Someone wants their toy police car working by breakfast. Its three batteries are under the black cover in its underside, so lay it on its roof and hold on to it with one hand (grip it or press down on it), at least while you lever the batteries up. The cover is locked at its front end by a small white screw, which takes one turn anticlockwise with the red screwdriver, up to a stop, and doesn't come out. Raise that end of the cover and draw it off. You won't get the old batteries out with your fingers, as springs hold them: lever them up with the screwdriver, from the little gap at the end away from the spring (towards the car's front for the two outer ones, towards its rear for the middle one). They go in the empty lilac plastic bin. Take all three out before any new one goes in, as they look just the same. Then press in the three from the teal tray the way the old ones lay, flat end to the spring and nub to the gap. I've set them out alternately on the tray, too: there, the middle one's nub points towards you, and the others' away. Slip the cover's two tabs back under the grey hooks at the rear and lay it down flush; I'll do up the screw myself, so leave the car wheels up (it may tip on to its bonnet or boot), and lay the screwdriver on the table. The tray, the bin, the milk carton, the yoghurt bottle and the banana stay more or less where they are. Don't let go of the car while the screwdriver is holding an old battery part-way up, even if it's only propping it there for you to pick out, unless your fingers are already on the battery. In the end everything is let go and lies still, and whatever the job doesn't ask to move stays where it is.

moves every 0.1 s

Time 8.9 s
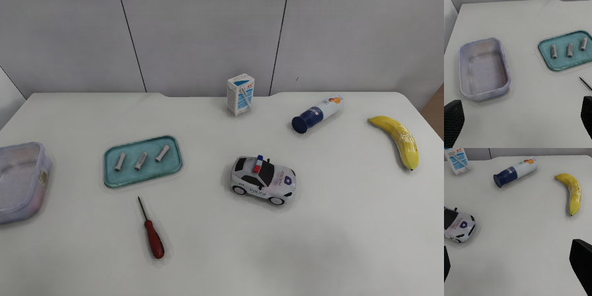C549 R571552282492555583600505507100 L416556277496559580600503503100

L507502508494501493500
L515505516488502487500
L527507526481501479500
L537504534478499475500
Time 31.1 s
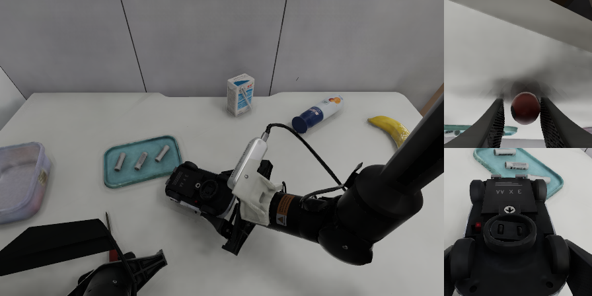C549 R497600310427548549543476587080 L454615283471577557412502453025

L500500500500500500470
L500500500500500500482
L500500500500500500482
L500500500500500500482
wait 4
L500486500
L500473499
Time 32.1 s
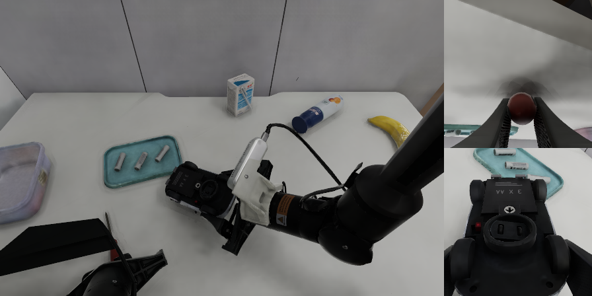C549 R497600310427548549543476587080 L454613283472578556412502453019

L503464506501494494490
L505461514501487488490
L512460524501480479490
L519459530501477472490
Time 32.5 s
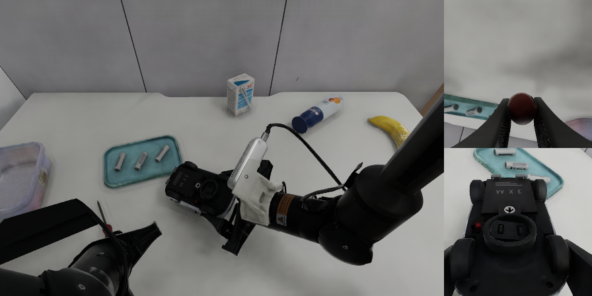C549 R497600310427548549543476587080 L456602288476582553421515440019

L522458535501476469490
L523458537501476467490
L526458539501477465490
L529458541502478463490
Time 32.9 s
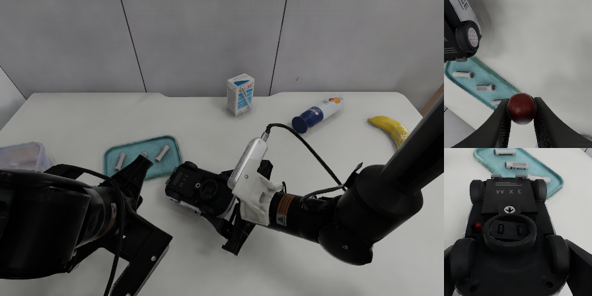C549 R497600310427548549543476587080 L461590300490586549451539422019

L530459544503480462490
L530459547503480461490
L530460551504481460490
L530460554504481459490
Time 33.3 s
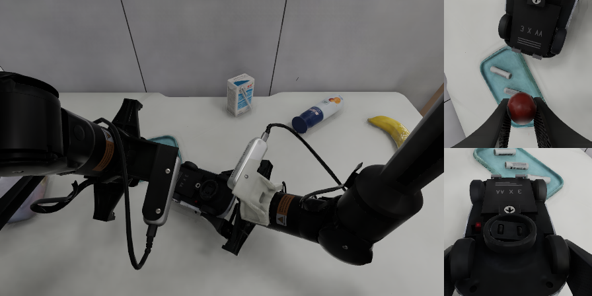C549 R497600310427548549543476587080 L468580316512585552488553416019

L530464555505482458490
L531468556504482458490
L532477555503483458490
L532483553502483458490
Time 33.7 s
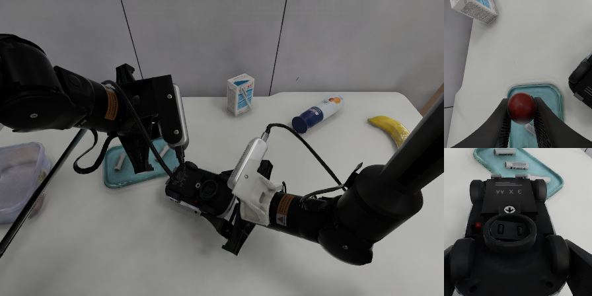C549 R497600310427548549543476587080 L475575333533574559528551419019

L532489552501482458490
L531491551501481458490
L530494551501480458490
L528496551502479458490
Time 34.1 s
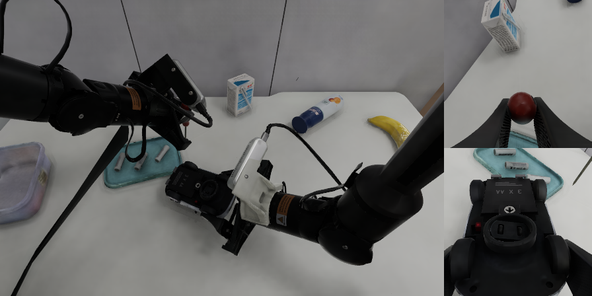C549 R497600310427548549543476587080 L483579347548559565563530428019

L525497549503479460490
L522498545503479462490
L516501534504484472490
L512504524504490480490
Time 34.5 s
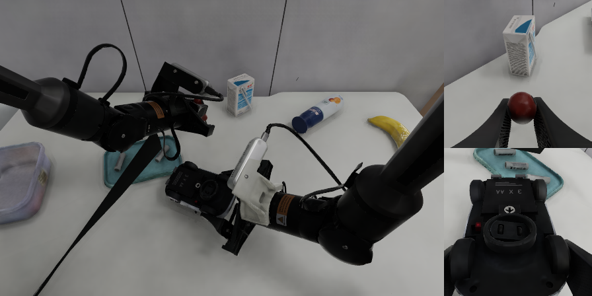C549 R497600310427548549543476587080 L488586358549544575582505443019

L509497514505495488490
L507489510505498492490
L506486507504499495490
L506485506504499496490
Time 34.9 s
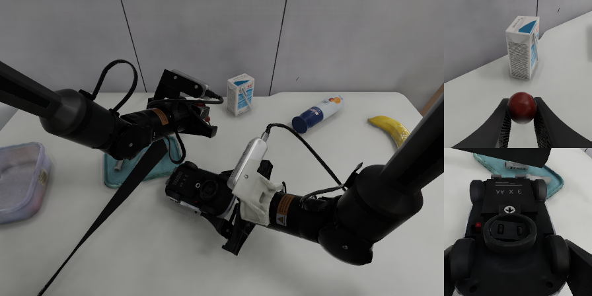C549 R497600310427548549543476587080 L489588360550540577584501445019

L505485506504499496490
L505485506504499496490
L504487505503499497490
L503490503
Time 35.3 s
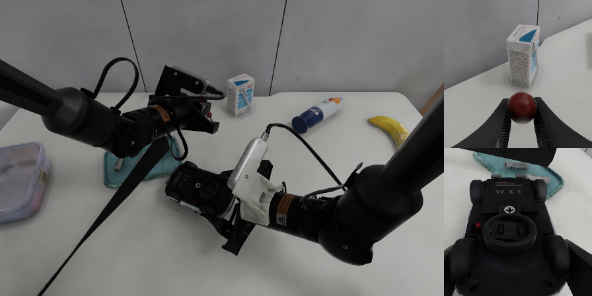C549 R497600310427548549543476587080 L490586361550537578584500446019

L502494502
L501496501
L500497500
L500498500
L500498500
hold
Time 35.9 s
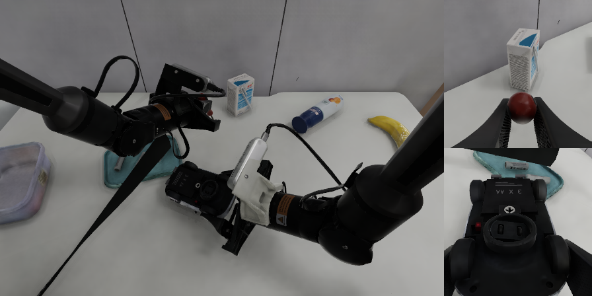C549 R497600310427548549543476587080 L490585361550537579584500446019

hold
hold
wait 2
L500506500500500500508
L500511500
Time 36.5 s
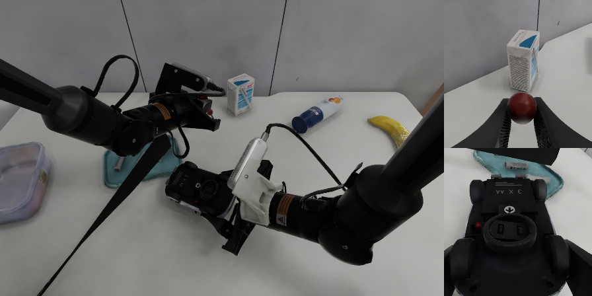C549 R497600310427548549543476587080 L490585361550536579584500446019

L500515500
L499520500
L499517499
L499512499
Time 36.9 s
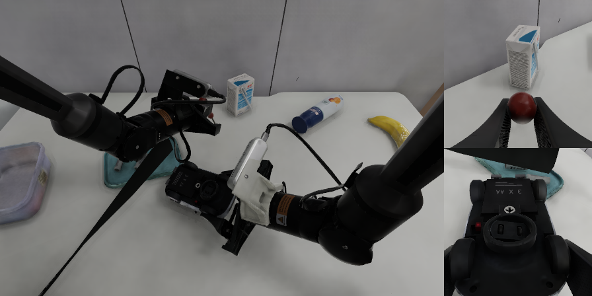C549 R497600310427548549543476587080 L490588362550535579584500446019

L493513491496501503500
L488518482494501504500
L484523477488500508500
L483525477483500511500
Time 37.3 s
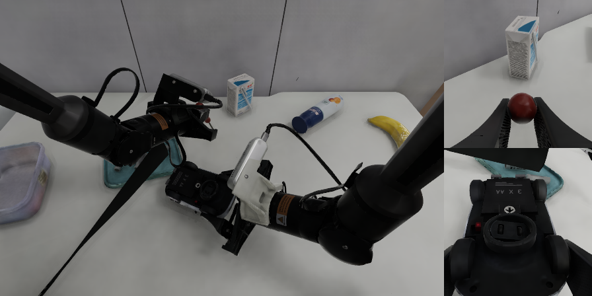C549 R497600310427548549543476587080 L488589358549540577584500446019

L486526480479500514500
L487528482477500515500
L490526486477500515500
L491523488478500515500
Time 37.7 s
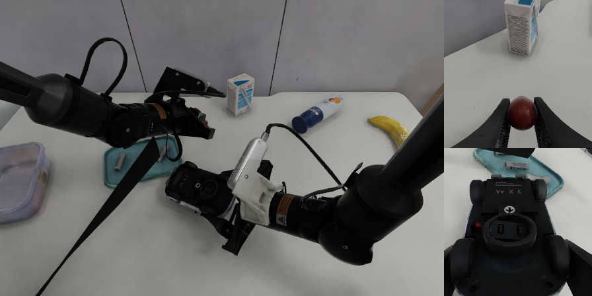C549 R497600310427548549543476587080 L486591356543558569585500447019

L492522489483500511500
L493522489488501508500
L494520490491500505500
L494519491493500504500
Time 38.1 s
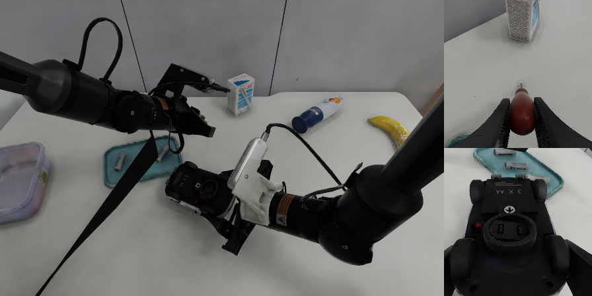C549 R497600310427548549543476587080 L486592355540565564585501447019

L495518491494501504500
L495517492494501503500
L495516492494500503500
L496513494496500502500
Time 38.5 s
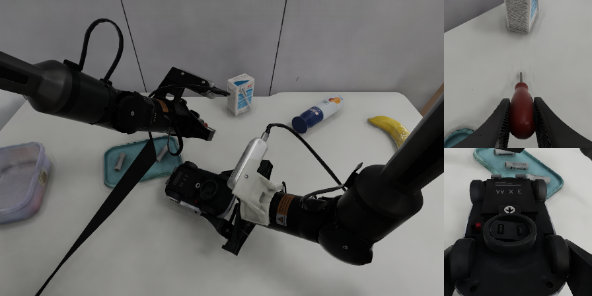C549 R497600310427548549543476587080 L485594353539568562584500446019

L497509497
L498504498
hold
hold
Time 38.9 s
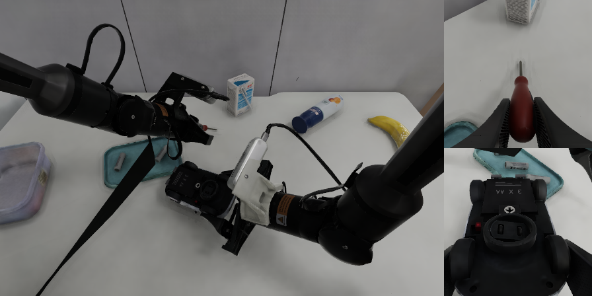C549 R497600310427548549543476587080 L484596352538570560584500446019

L500498501
L500498502
L500498502
L500498502
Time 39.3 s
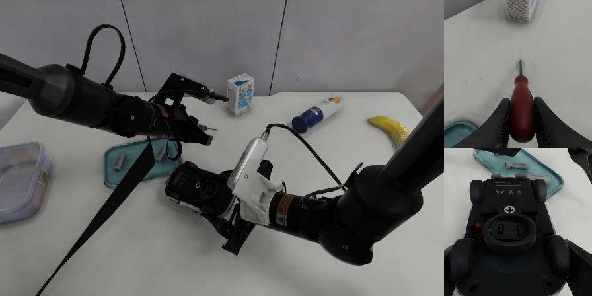C549 R497600310427548549543476587080 L484597352538570560584500446019

L501498502
L501498502
L501498502
L501498502
L499487499501500500490
L497477497
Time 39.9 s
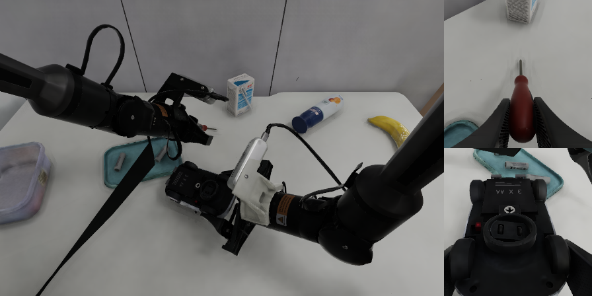C549 R497600310427548549543476587080 L484596352538570560584500446019

L497470491502508505490
L499467486503516510490
L500468480504525516490
L500468476505531519490
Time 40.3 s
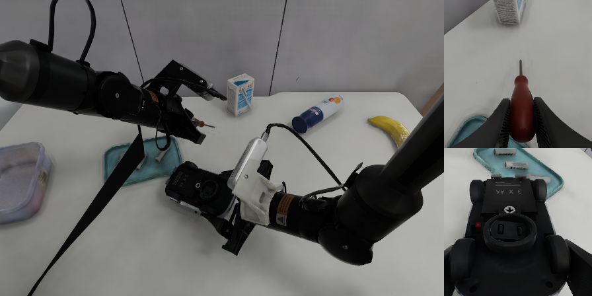C549 R497600310427548549543476587080 L483588347539574555573512432019

L502465474507535520490
L502463473507535519490
L502463471508535519490
L501463470508536519490
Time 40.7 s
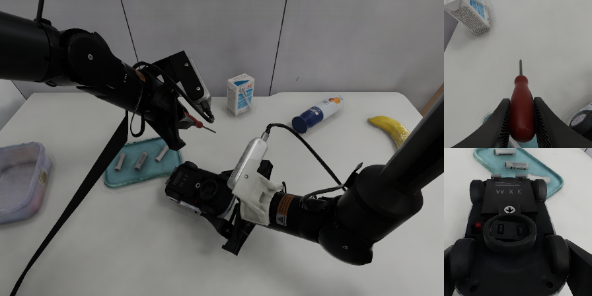C549 R497600310427548549543476587080 L482578339542580544538529412019

L500464468508537519490
L500465467508537519490
L499466466508537519490
L498466466509537518490
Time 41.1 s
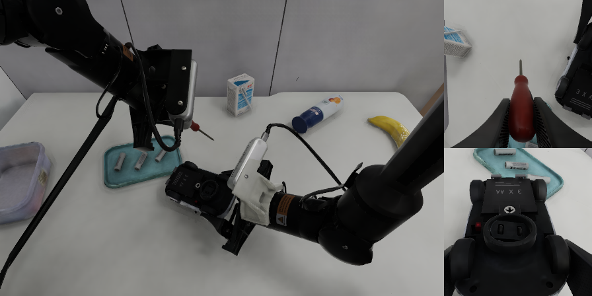C549 R497600310427548549543476587080 L482569329540585534493539408019

L497469465508538518490
L496471465507538518490
L495476464506538519490
L494479464505537519490
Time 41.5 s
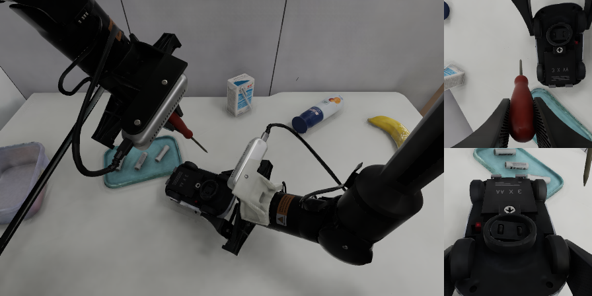C549 R497600310427548549543476587080 L481562319534591524449539423019

L494484467504535518490
L494487470503533517490
L496495479502525513490
L498500486501518509490
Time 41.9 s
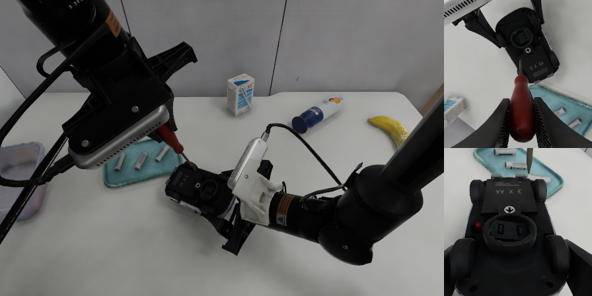C549 R497600310427548549543476587080 L480560311525595517421530446019

L502509494500510505490
L505516498500506503490
L504513498500503501490
L503507498
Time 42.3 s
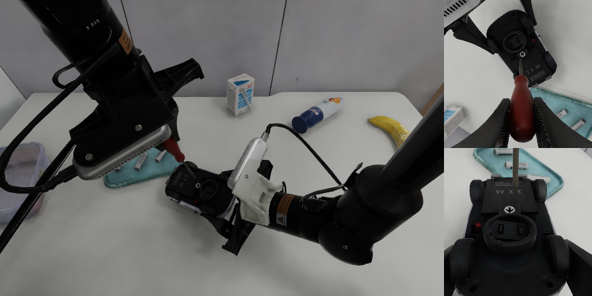C549 R497600310427548549543476587080 L480564311523596515418527450019

L502501498
L501500498
L501500497
L501499497
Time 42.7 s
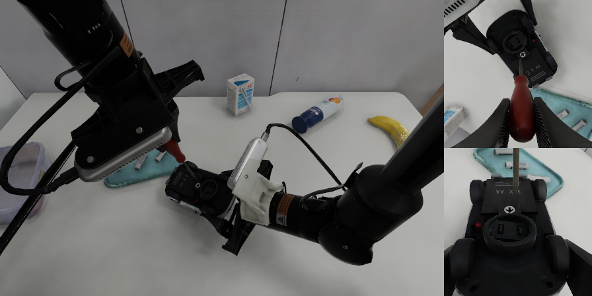C549 R497600310427548549543476587080 L480564310523596515417528451019

L501499498
hold
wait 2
L501501499499500501490
L501504499
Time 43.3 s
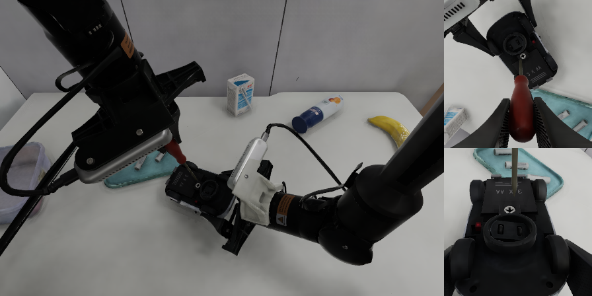C549 R497600310427548549543476587080 L481565310523596515417528452019

L502506499498499502490
L501508500498498502490
L501509500498498502490
L501508501
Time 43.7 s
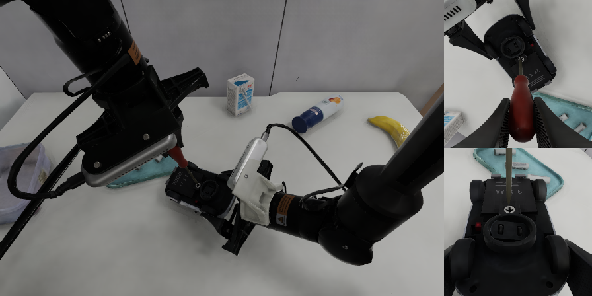C549 R497600310427548549543476587080 L481566310522597514417526451019

L501509502
L502510502
L501508502
L501505502
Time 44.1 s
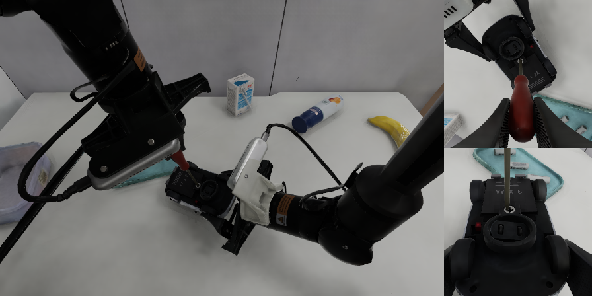C549 R497600310427548549543477587080 L482568310521597513416525451019

L500504501
L500504501
L500504501
L500504501
L500503501
L500503501
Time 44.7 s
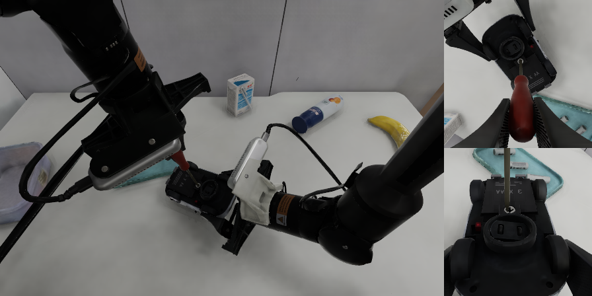C549 R497600310427548549543477587080 L482568310521597513417525450019

L500503501
L500503501
L500503501
L500503501
L500502501
L500503501
L500503501
L500502501
L500502501
L500502501
L500503501498489499490
L499503500495478497490
L499503500491462495490
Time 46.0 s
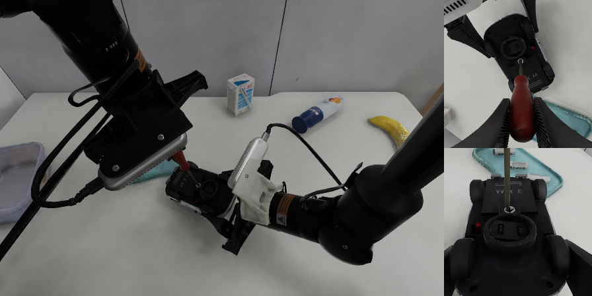C549 R497600310428549549543477587080 L482568310521597514426525438019

L499503500489452493490
L498503499487443492490
L498503499486439491490
L498503498485437491490
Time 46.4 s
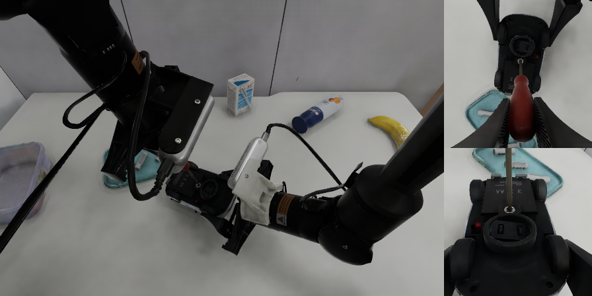C549 R497600310428549549543477587080 L481568309521597514480518404019

L498503498485437491490
L499503498485436491490
L499503498485436491490
L499503497485436491490
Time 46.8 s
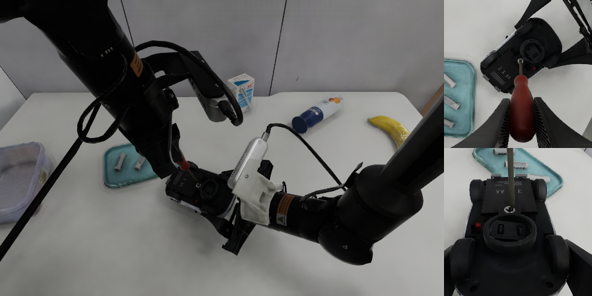C549 R497600310428549549543476587080 L481568309521597514550501413019

L499503497485437491490
L500503497485437491490
L500503497484437491490
L501503498484437491490
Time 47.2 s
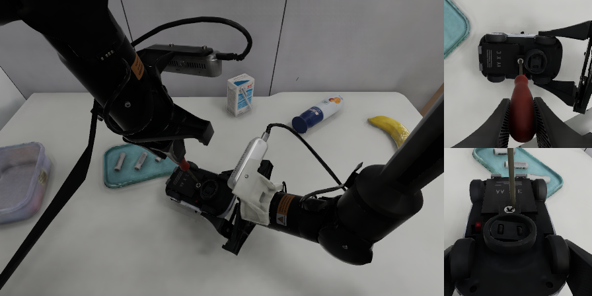C549 R497600310428549549543476587080 L482568308522597514594484469019

L501503498484437491490
L501502498484437491490
L502502498484437491490
L502502498485440492490
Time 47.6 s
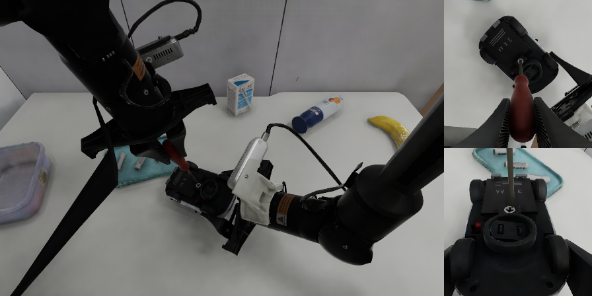C549 R497600310428549549543476587080 L482568308522596515587474541019

L502502499485443493490
L502502499487453494490
L502502499489462495490
L501502499493478498490
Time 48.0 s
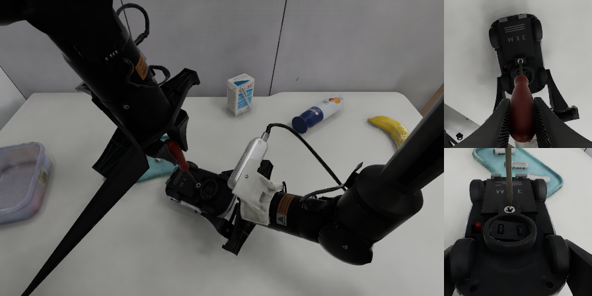C549 R497600310428549549543476587080 L482568308522596515552475582019

L501502499496490500490
L501502498498498501490
L501502498
L501502498
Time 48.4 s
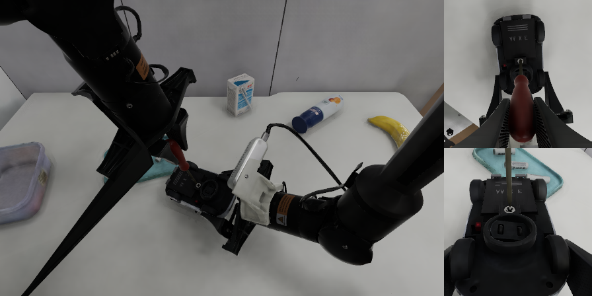C549 R497600310428549549543476587080 L483568308522596515547476585019

L501502498
L501502498
L501503498
L501502499
L501502499
L501502499
L500502498
L500502498
L499498498
L498494497
L497490497
L496486496
L497486496
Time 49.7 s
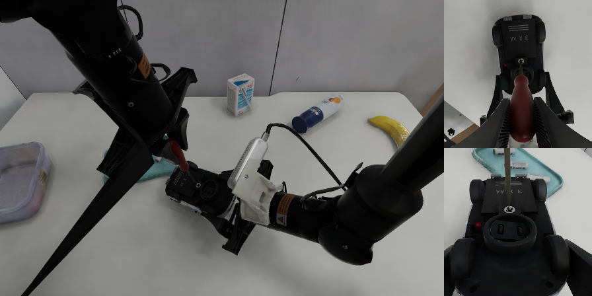C549 R497600310428549549543476587080 L482568308521597514548477585019

L497486497
L498487498
L499488498
L499488498503511500490
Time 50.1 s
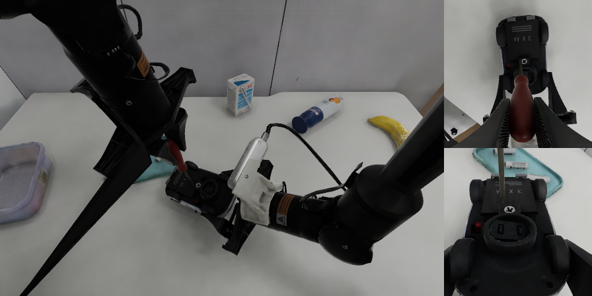C549 R497600310428549549543476587080 L482568308520597513549478585019

L498488498505522502490
L498490498509539505490
L497490498512549506490
L497490499514558507490
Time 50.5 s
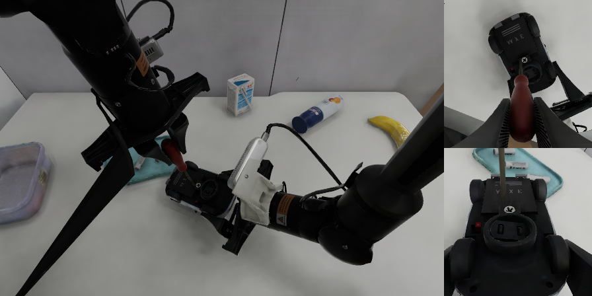C549 R497600310428549549543476587080 L482567308519597513580477556019

L496491498514562508490
L495492499515564508490
L494492499515564508490
L494493499515564508490
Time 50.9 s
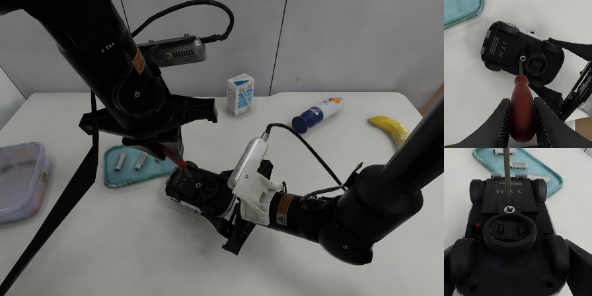C549 R497600310428549549543476587080 L481567308519597513597483486019

L495493500515563508490
L496493500515564508490
L496492501515564508490
L496492501515564508490
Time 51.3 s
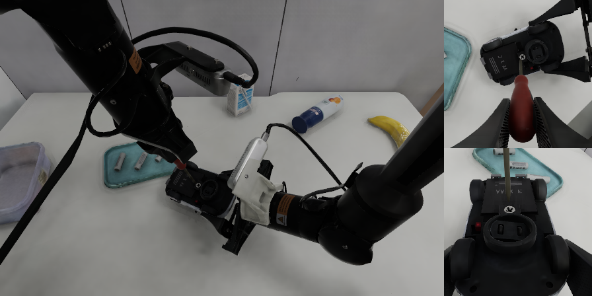C549 R497600310428549549543476587080 L480567309519597513564498423019

L497492501515563508490
L498492501514563508490
L499491501514564508490
L500491502514564508490
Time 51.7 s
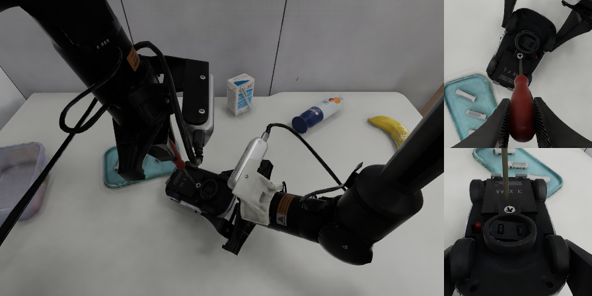C549 R497600310428549549543476587080 L480567309519597514496515401019

L501491502514564508490
L501492501513560507490
L501493501513557507490
L500493500510547506490
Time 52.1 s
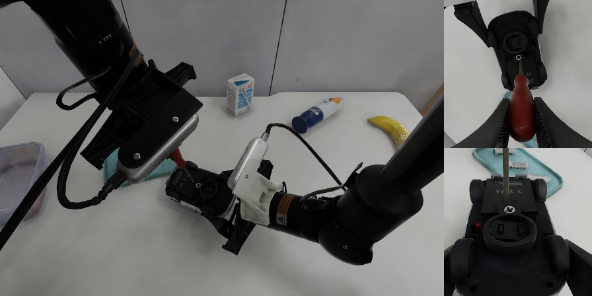C549 R497600310428549549543476587080 L481566310520597514434523429019

L501493500509538505490
L500493500505523502490
L500493500502511500490
L500493499501504500490
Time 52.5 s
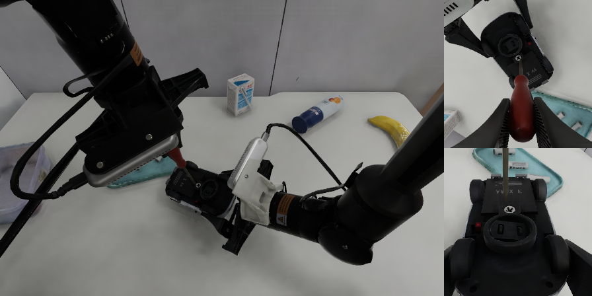C549 R497600310428549549543476587080 L481566310520597514417524450019

L500493499
L500493499
L500493499
L500494499
